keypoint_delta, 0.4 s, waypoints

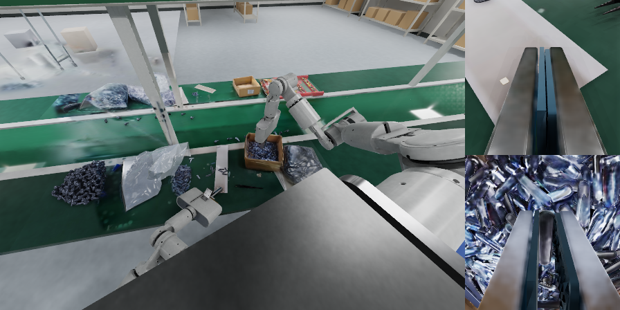R 160 620 565, 0 100 0, 59 0 81, 6. L -63 675 336, 51 47 72, 81 1 -58, 0. Base. Head -28 52. Camera 689, 0 78 63, 100 0 0

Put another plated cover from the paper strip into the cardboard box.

R499528499492501488507501511 L500500500
